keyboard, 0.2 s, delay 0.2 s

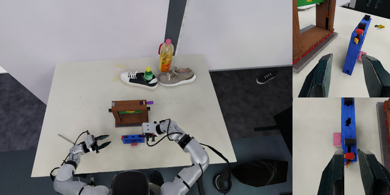R -6 893 254, -71 70 -3, -7 -2 100, 16. L -204 931 237, 91 9 41, 42 -13 -90, 34. Camera 1035, 0 88 47, 100 -1 0

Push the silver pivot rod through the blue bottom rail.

R> x1 L> a12 r4 w5 k3 q7
